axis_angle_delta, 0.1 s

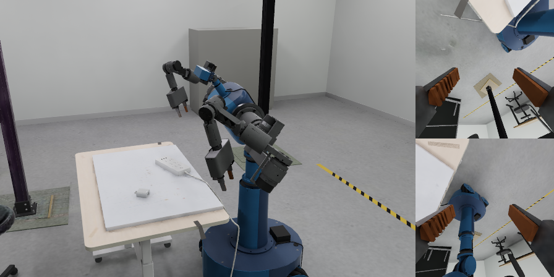R 299 -485 195, -31 6 -95, -69 -70 18, 68. L 308 493 197, -28 -3 -96, -61 -77 20, 68. Base. Head 0 67. Camera 688 1719 840, -23 -91 -34, -97 24 0

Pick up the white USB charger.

right rotation: -0.47 -0.26 -0.85 0.1
left position: 0.0 0.0 0.0
base: 0.7 0.3 -1.1
